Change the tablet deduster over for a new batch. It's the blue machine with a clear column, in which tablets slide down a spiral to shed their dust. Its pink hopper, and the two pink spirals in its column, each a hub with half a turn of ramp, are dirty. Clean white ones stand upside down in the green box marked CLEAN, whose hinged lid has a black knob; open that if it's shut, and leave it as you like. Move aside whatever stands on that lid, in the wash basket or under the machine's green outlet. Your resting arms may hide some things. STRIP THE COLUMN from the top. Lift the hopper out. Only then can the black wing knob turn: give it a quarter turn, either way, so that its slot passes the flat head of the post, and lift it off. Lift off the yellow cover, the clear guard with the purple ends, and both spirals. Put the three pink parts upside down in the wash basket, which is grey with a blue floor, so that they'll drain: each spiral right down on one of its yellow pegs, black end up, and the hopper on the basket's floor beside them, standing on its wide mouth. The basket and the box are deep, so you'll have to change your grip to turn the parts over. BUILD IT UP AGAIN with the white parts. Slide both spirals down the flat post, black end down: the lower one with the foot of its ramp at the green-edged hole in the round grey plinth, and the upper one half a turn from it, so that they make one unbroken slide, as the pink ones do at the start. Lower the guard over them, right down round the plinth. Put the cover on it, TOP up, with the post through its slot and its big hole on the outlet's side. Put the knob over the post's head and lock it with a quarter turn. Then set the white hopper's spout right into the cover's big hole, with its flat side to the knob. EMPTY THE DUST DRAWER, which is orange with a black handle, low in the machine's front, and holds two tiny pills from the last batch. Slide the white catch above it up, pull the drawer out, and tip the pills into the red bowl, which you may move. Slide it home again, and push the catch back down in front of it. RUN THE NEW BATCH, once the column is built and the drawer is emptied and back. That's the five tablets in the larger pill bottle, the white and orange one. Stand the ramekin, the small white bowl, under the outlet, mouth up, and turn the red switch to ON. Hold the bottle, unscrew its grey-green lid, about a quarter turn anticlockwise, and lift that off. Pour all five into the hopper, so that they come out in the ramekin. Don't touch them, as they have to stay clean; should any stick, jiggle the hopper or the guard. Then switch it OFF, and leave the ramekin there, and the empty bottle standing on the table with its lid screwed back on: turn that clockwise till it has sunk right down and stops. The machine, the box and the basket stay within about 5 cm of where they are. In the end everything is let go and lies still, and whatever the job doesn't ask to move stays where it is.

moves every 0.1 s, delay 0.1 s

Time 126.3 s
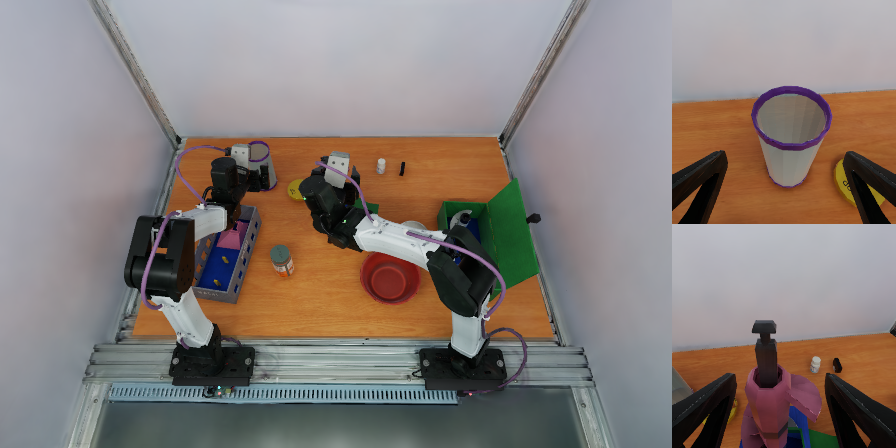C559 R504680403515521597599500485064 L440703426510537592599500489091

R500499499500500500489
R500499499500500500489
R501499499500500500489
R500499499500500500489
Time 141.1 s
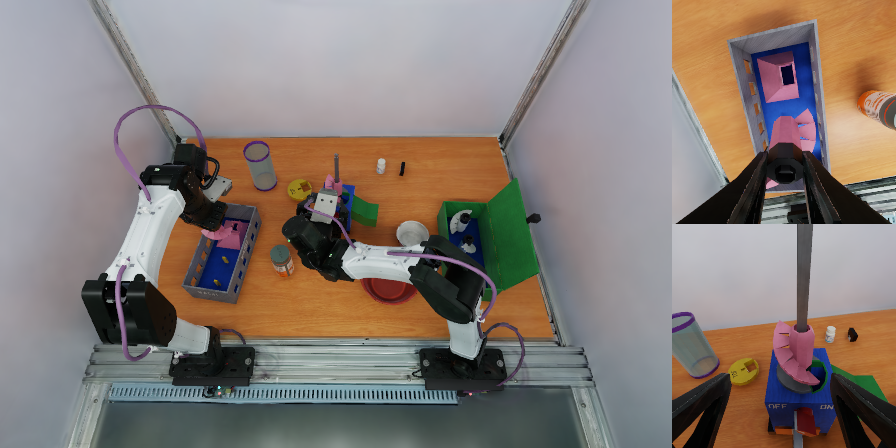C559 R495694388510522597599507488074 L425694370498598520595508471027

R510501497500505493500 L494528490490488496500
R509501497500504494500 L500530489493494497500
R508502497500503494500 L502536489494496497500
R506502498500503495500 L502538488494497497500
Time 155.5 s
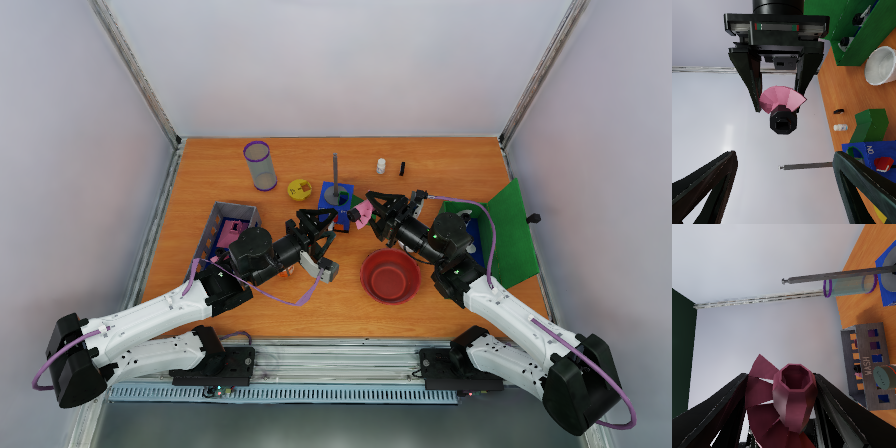C559 R518665366424499565491599491046 L502664352578512561492599491075

hold
hold
hold
hold
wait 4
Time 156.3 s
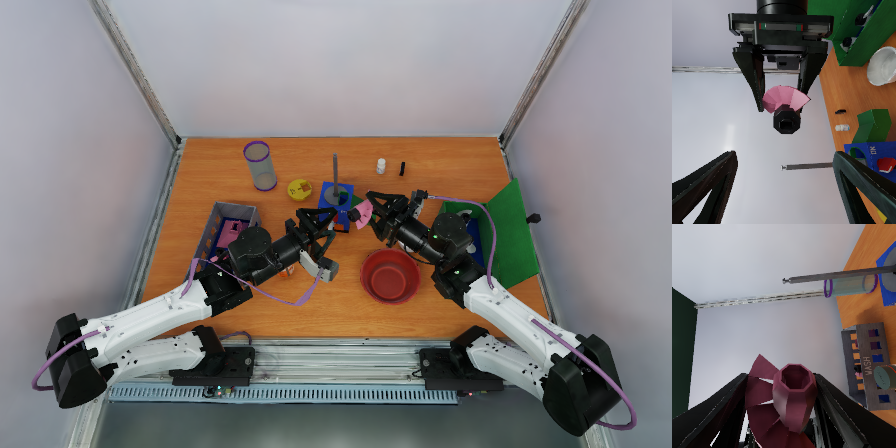C559 R518664366424499565491599491046 L502663352578511561492599491075

L500502501
L500502501
L500502501
L500503501
L500503501
L499502501
L499502500
hold
R494498500500501499500
R488497499
R482495496
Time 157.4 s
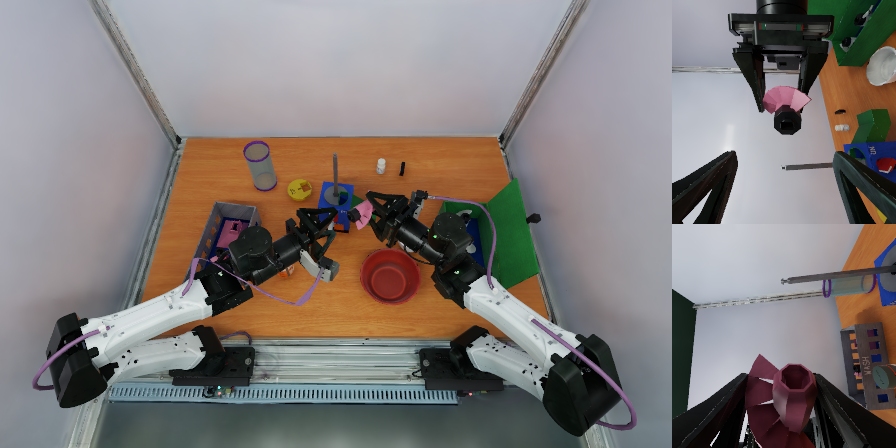C559 R517665366424500565492599491046 L502663352578512561492599491075

R477491493
R477488491501502500500
R478483490502502501500
R487481496503502501500
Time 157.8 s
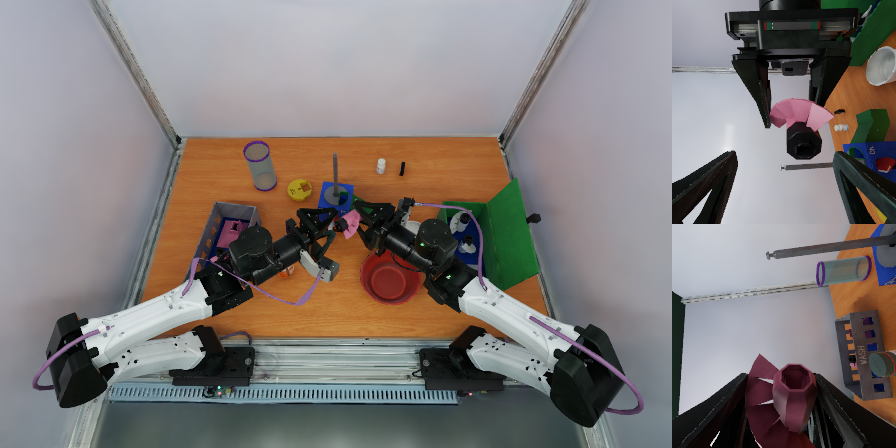C559 R510667361422503562494599488046 L502664352578512561492599491075

R494482502503503501500
R499484507503504501500
R499485506503503501500
R499484506503502502500
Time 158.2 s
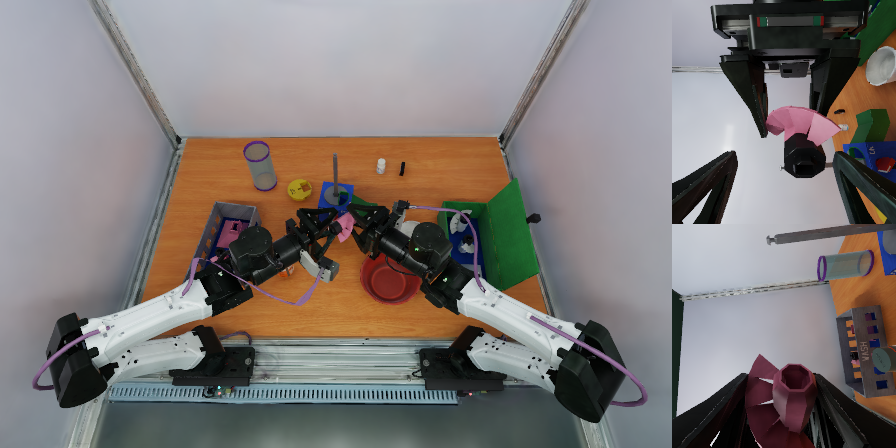C559 R508666360422503563494599488046 L502664352578512561492599491075

R498484505503502502500
R499485504503501502500
R500490502
R500496500
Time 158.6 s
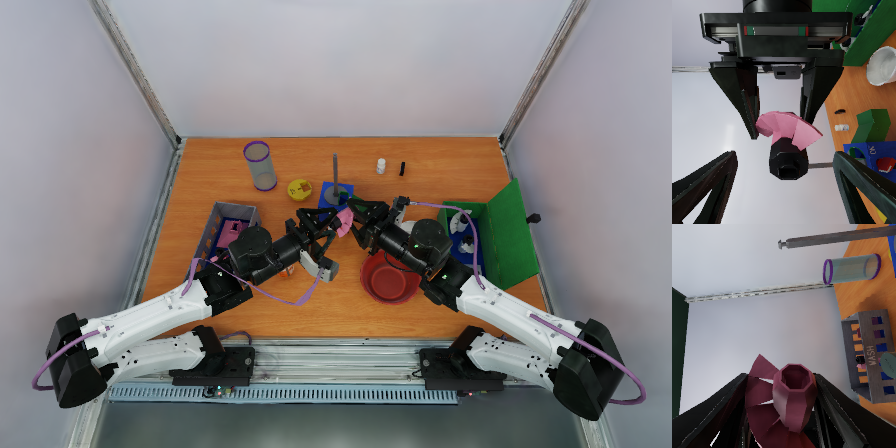C559 R507663361423501564493599490046 L502663352578512561492599491075

hold
hold
L500501500499500500494
L500501500499500500494
L500501500499500500489
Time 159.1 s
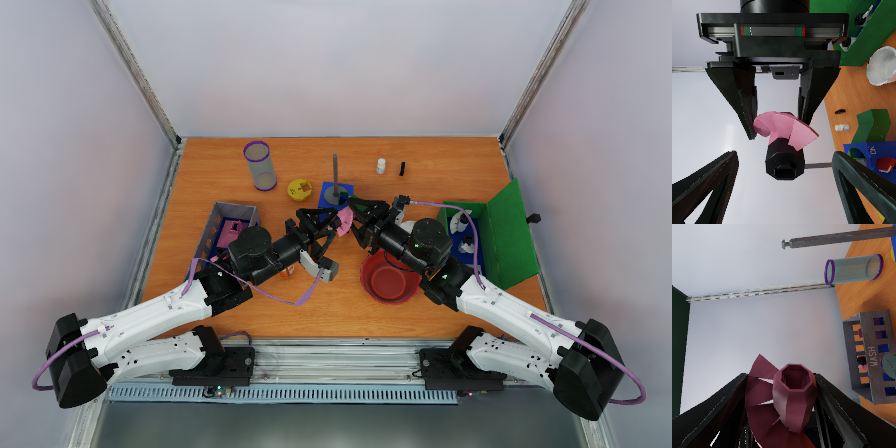C559 R507663361423501564493599490046 L502663352578512561492599491072

L500501500500500500489
L500500500500500500489
L500500500500500500489
L500500500500500500489
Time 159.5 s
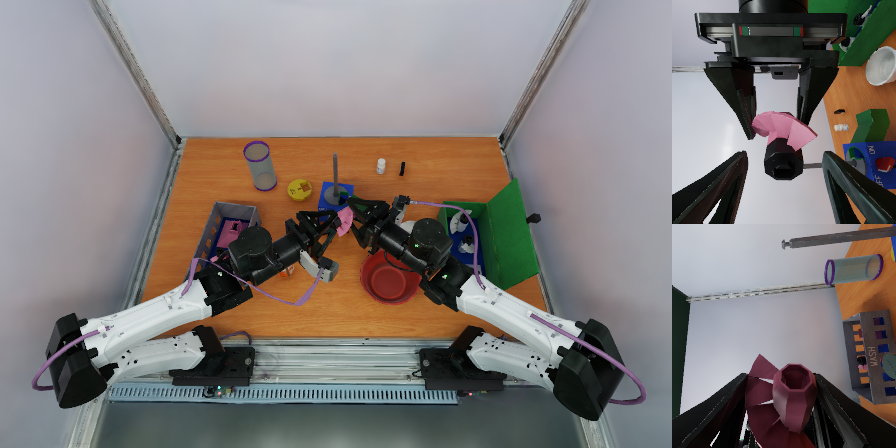C559 R507663361423501564493599490046 L502664352578512561492599491057

L500500500500500500489
L500500500500500500489
L500500500500500500489
L500500500500500500489
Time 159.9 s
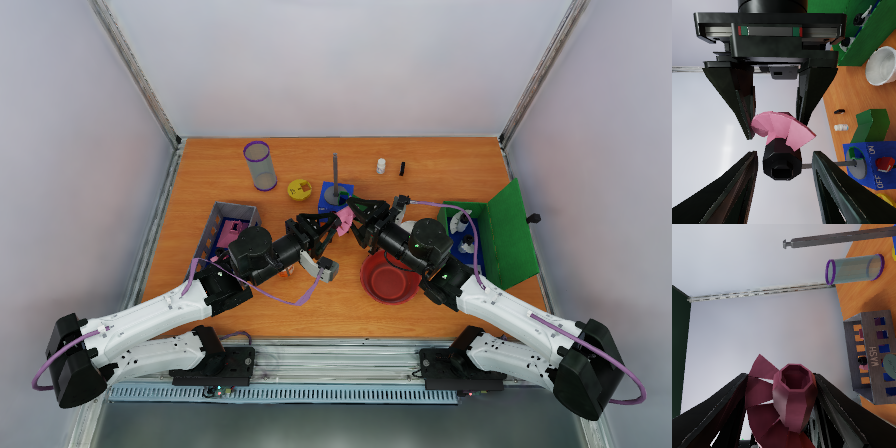C559 R507663361423500564493599491046 L502664352578512561492599491041

L500500500500500500489
L500500500500500500489
L500501500500500500489
L501502500499500500489
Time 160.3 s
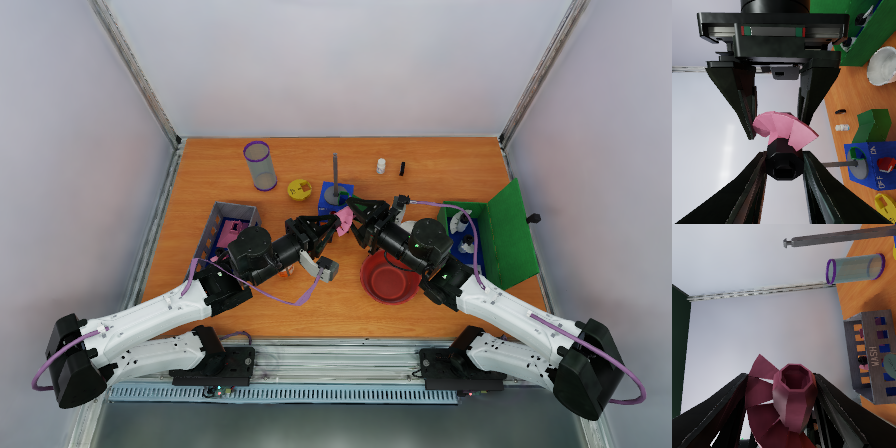C559 R507663361423500564493599491046 L502663352578511561492599491027

L501502500499500500489
L501502501499500500494
L500502501499500500494
L500502501499500500494
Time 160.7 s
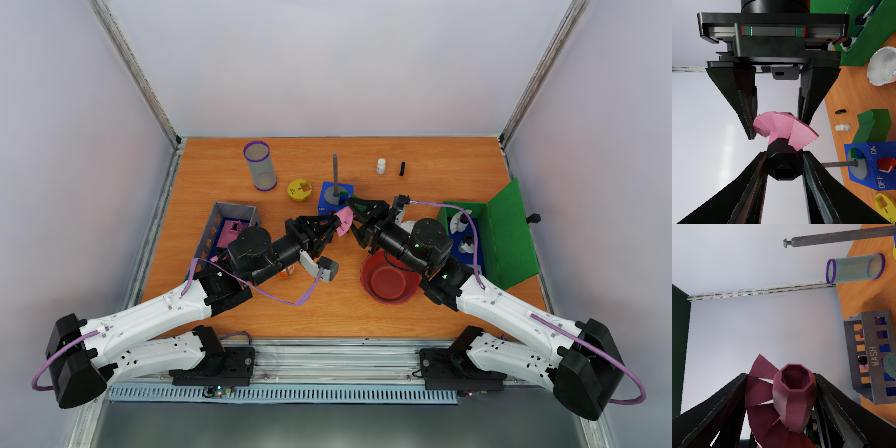C559 R507663361423500564493599491046 L502663352578511561492599491026

L501502500499500500504
L501502500
L501502500
L500502501
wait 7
R500500500500500500540
R500500500500500500540
R500500500500500500536
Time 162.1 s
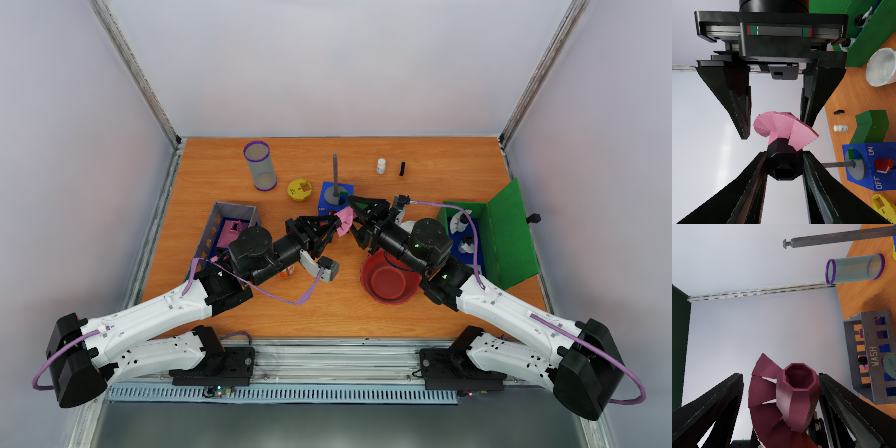C559 R507662361423500564492599491069 L502664352578513561492599489026

R500502500500500499510 L499496499
R499503500499500499506 L499494499503500500500
R499503500 L499494499503500500500
R500503500 L499494499503500500500
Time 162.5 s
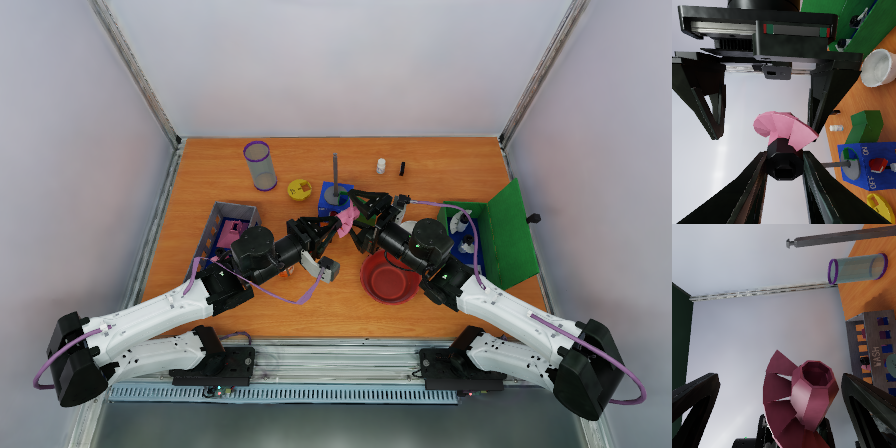C559 R507662361423499564492599491092 L502665352578514561492599488026

R500503500 L499494500503500500500
R500503500 L499495499
R500503500 L500496498502501500500
R499504500 L489502505498500500500
R499506500498500498500 L477508513494498501500
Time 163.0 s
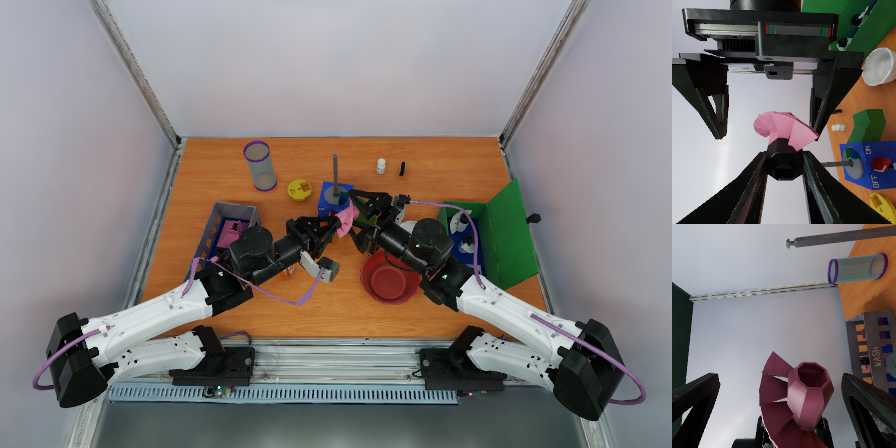C559 R507662361423499564492599491092 L502664352578513561492599490027

R511511493498501494500 L460519511481489503500
R523515486498501491500 L448530506468481504500
R540517489499505479494 L447535494459477502500
R550523496499508468494 L444533492455472500500
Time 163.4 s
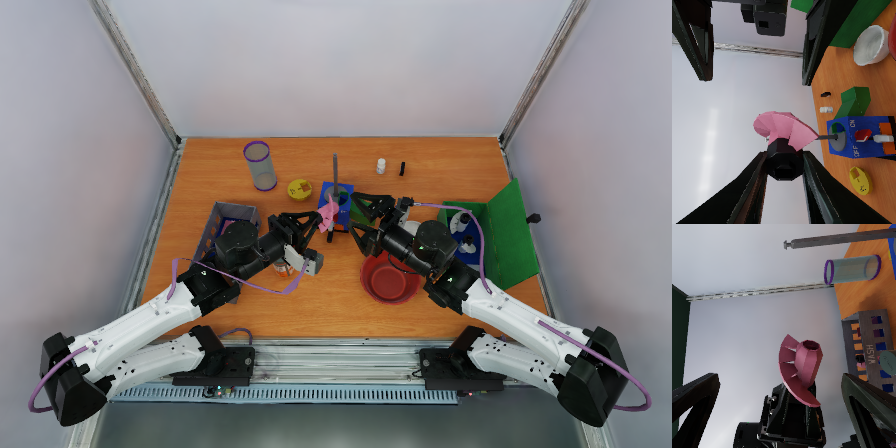C559 R511662358424501564494599491091 L490668355570523567492597476027

R555530511497511456489 L442529494456467498500
R555530519496510448489 L440531494456464497500
R558531523493507444489 L440532492457462496500
R561538523490504442489 L440531491458461495500
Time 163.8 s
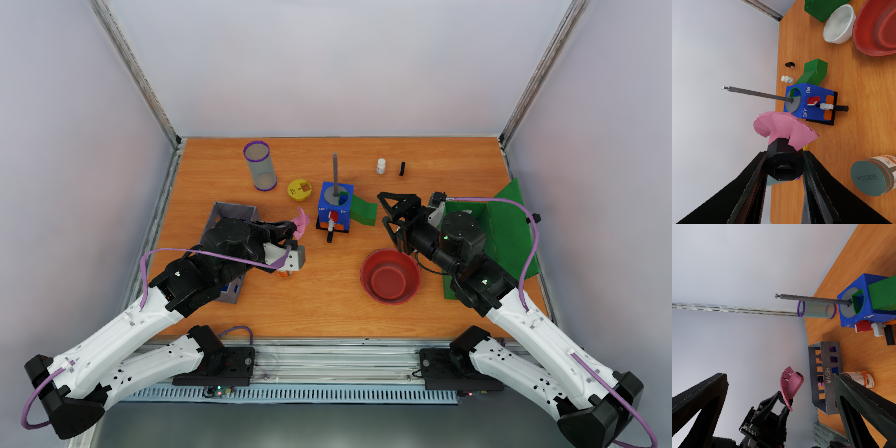C559 R528662362437522575525596492077 L475674354552548571505581441027

R564547523484499441489 L442528489460460494500
R565550520480495442489 L444528489461459493500
R566551518475490446492 L446528487462459493500
R566551517472486450500 L447527486463459492500
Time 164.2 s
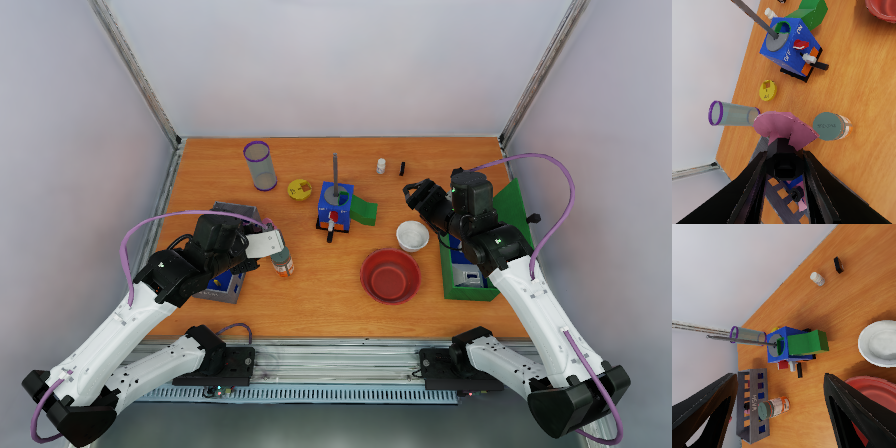C559 R547671373465559573569569478063 L458680353528570566535556425027

R567553515470483457500 L450525485465459492500
R566552515468481462500 L453523484466460491500
R564555513466479469500 L455522483467459490500
R561555513465478474500 L456521483468459490500
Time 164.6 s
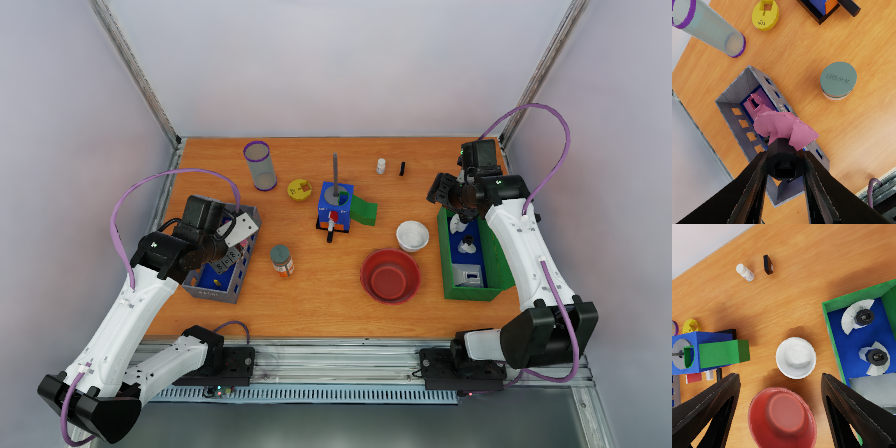C559 R567686383488586549592529472060 L441687352507586550568532434027

R558556511465478482500 L457520483470459490500
R556556510465478487500 L459519484471459490500
R547546508470482493500 L466520487476465492500
R537537506476486496500 L474521490481471493500
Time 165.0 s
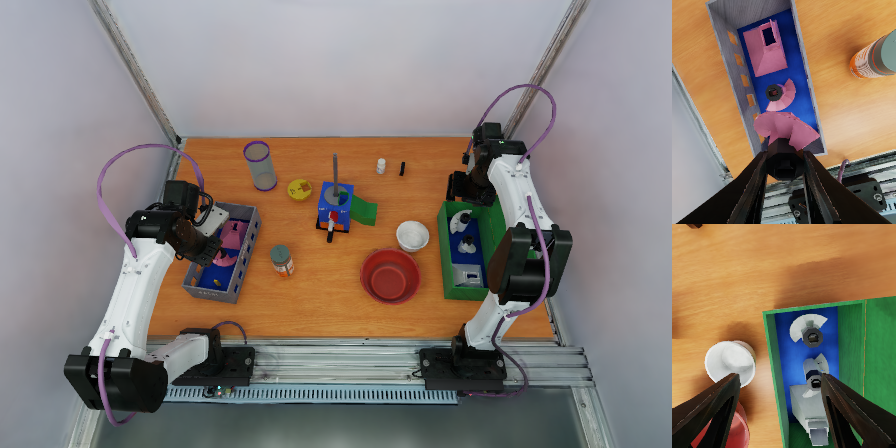C559 R585704392499598518599504483060 L425694350497596527592513464027

R521520496484491498500 L487524492487481494500
R510506491490494499500 L495526494492488495500
R504499487493496500500 L500532494494494496500
R503497489495498500500 L503535495495496496500
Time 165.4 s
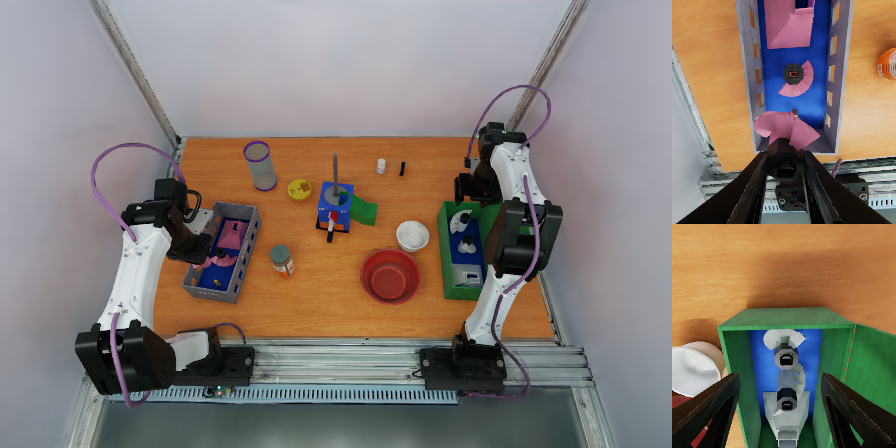C559 R592711394500600505600500492060 L419700349496599516598507480027

R503498491495499501500 L503534496496497497500
R503499491496500501500 L503532496496497497500
R503499492496500500500 L502522496497497497500
R502502494497500500500 L502513497497497497500
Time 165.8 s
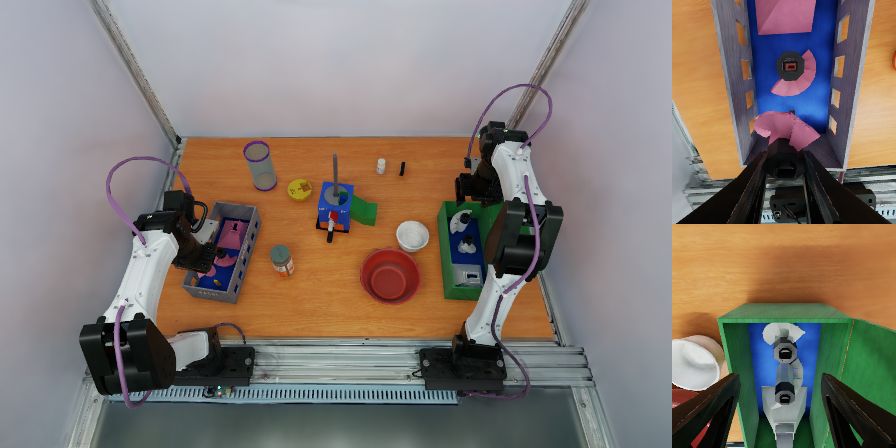C559 R592710393500600503600500493060 L419710348496599513598506481027

R500502496 L502506498498497497500
L502504497497497497500
L503505495496498497500
L503505493496498497500
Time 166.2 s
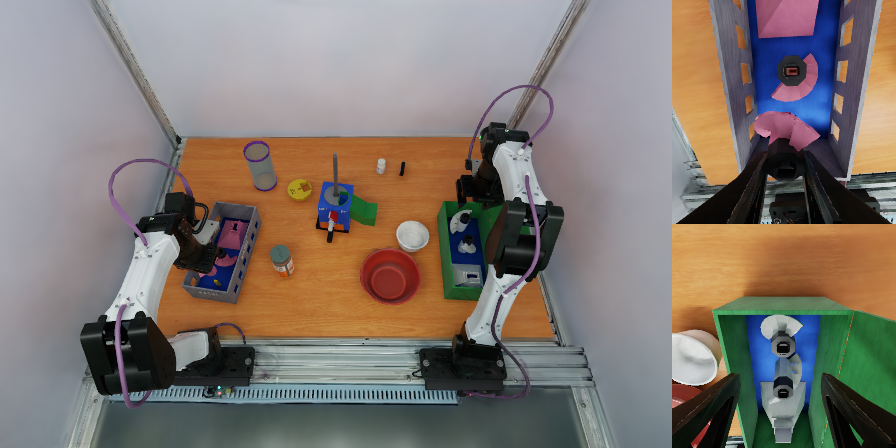C559 R593710392500600501600500494060 L419711349496599515598507481027

L503505493496498497500
L502504493496498498500
L502503494496499499500
L501502495497500499500
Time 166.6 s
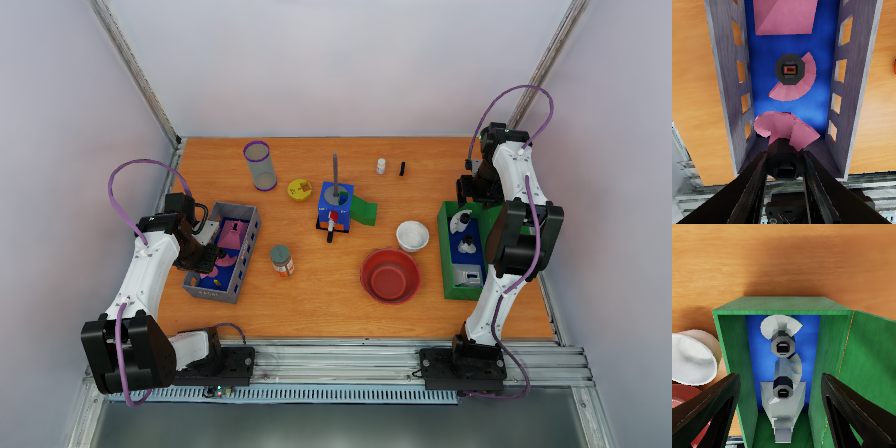C559 R593710392500600501600500494060 L420712348498599513598504483027

L501501496
L500500498
L500499499
hold
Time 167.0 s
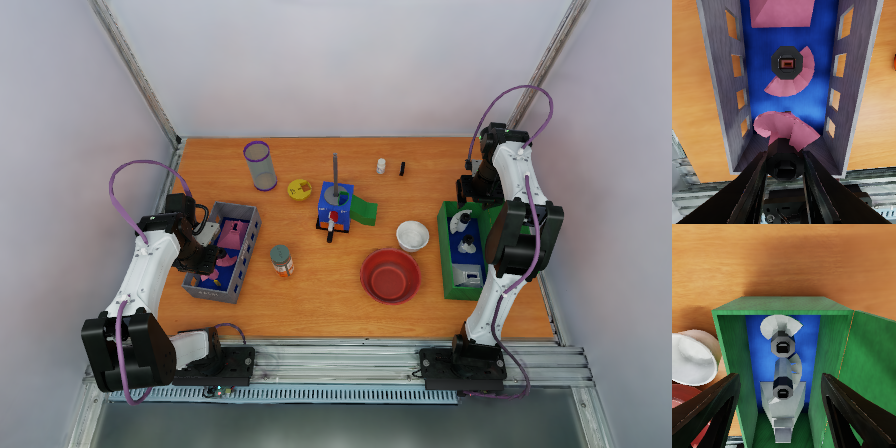C559 R593710392500600501600500494060 L420712347499599511599503484027

hold
hold
hold
hold
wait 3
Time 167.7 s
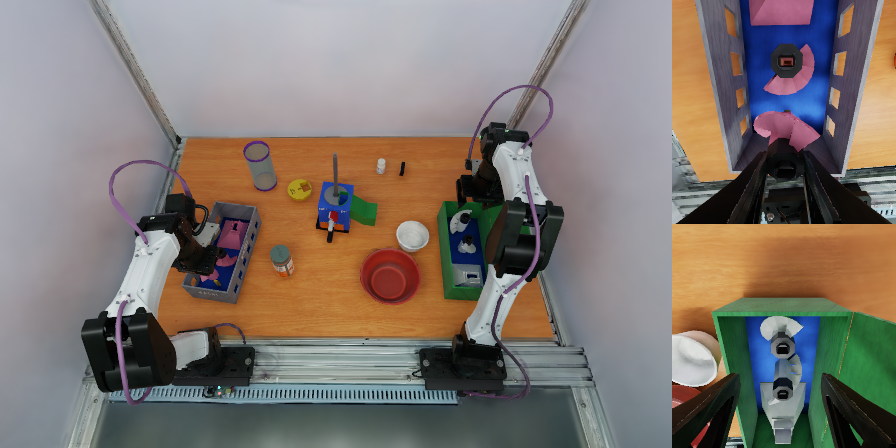C559 R593710392500600501600500494060 L420712347499599510599503483027

hold
R500510501
R501520503502500500500 L500498502501500501500
R501531502 L499498502
R501536502502499500500 L499498502
R502532502502499500500 L500498502
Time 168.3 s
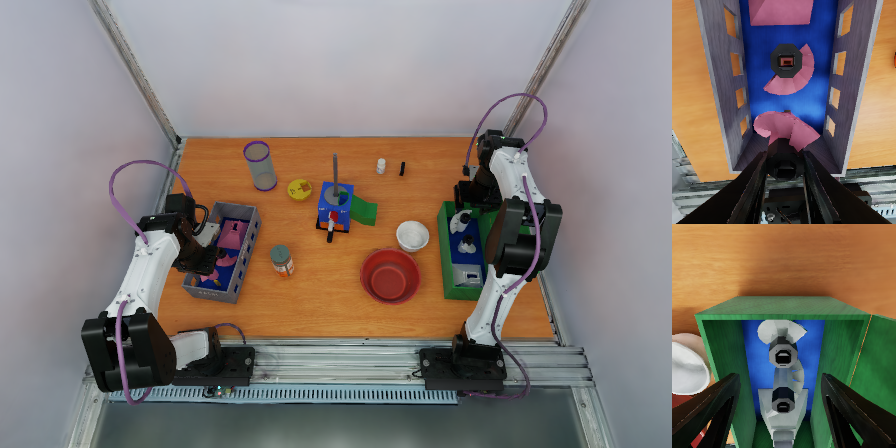C559 R592717391500600499600500494060 L420712347499599510599503483027

R502529502502499500500 L500498502
R502519503 L499498502
R502510503 L499498502
R502502504 L499498502
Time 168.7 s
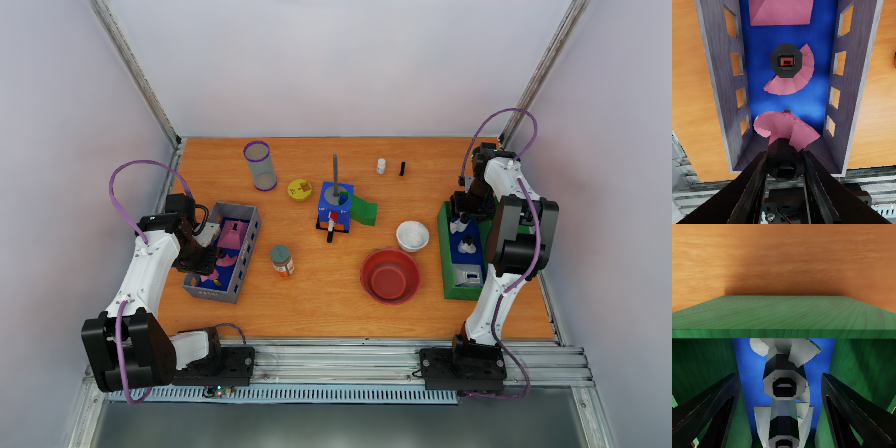C559 R592726390500600499600500494060 L420712347499599510599503483027

R502499503 L499498502
R502499501 L499498502
L499499502
L500499501
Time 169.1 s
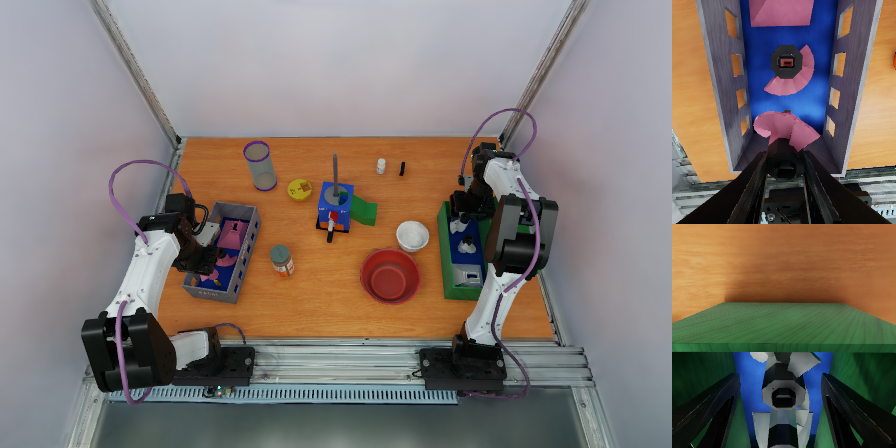C559 R593726391500600501600500494060 L420712347499599511599503483027

hold
hold
hold
R499499499500500500494 L500504500498499499500
R499499500500500500494 L500508500496499499500
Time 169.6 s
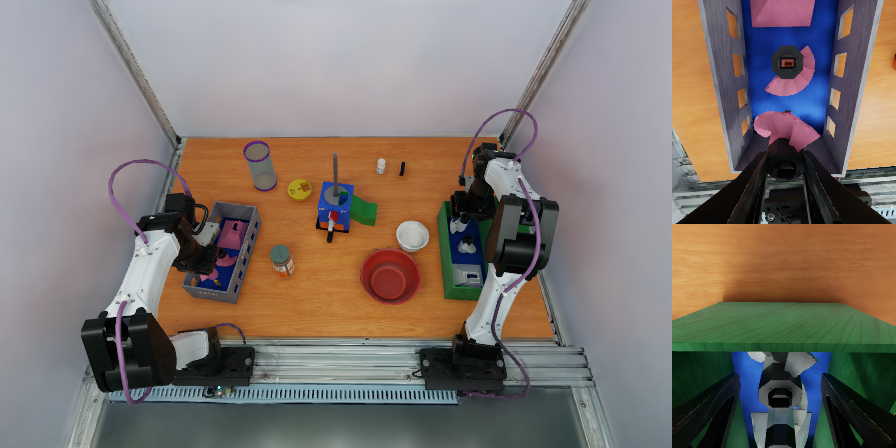C559 R593727391500600500600500495060 L420712347499599511599503484027

R499499500500500500489 L500512499493500499500
R500498500500500500489 L500516499491500499500
R499498500500500500489 L500517498491500499500
R500498500500500500489 L500516498491500499500
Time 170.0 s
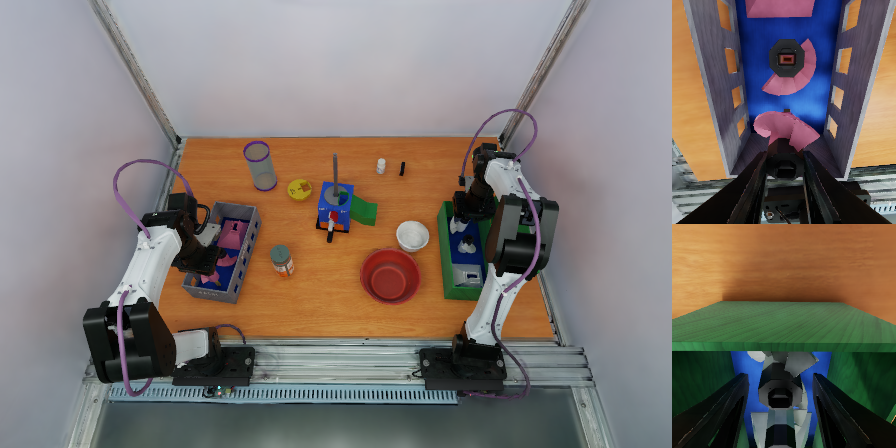C559 R593727391500600500600500495046 L420715347499600505599501484027

R500498500500500500489 L500511498494500499500
R500498500500500500489 L500508499496500499500
R500498500500500500489 L500504499
R500499500500500500489 L500503499
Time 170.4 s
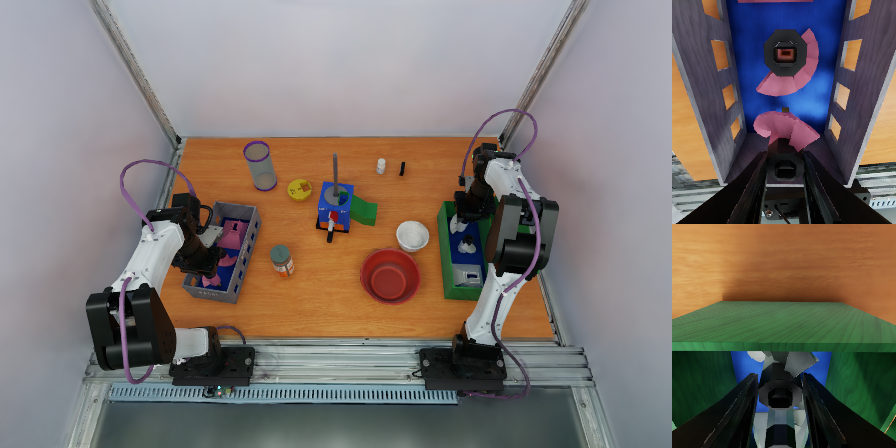C559 R593727391500600500600500495031 L420717347500600500599500484027

R500499500500500500489 L500503499
R500498500500500500489 L501503499
R500498500500500500494 L501503499
R500499500500500500494 L501503499
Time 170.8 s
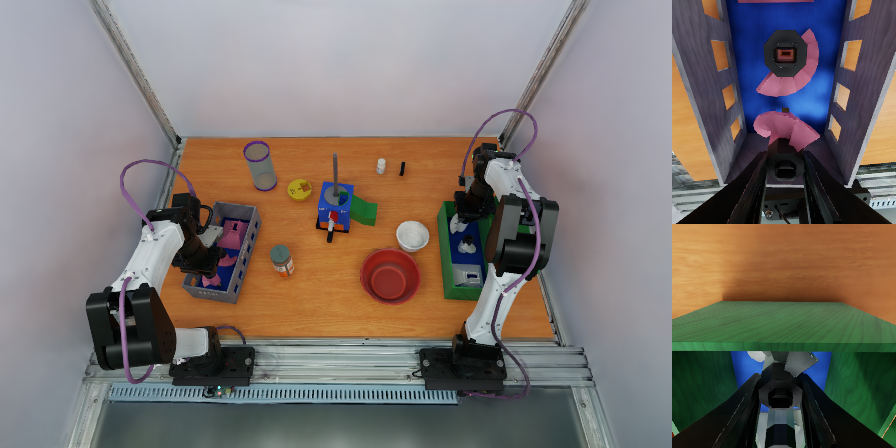C559 R593727391500600500600500495027 L420718347500600500599500484027

R500499500500500500494 L500502499
R500499500500500500504
R500499501
R500499501
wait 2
R500499502
R500499502
hold
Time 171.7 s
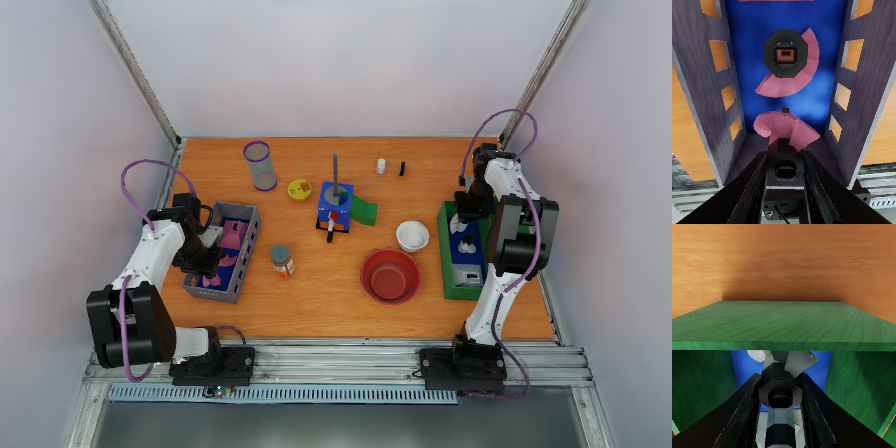C559 R593727391500600500600500495027 L420718347500600499599500484027

hold
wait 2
R499490498 L500507501501500500500
R499479495498500501500 L499513504502500500500
R499467493 L500519502
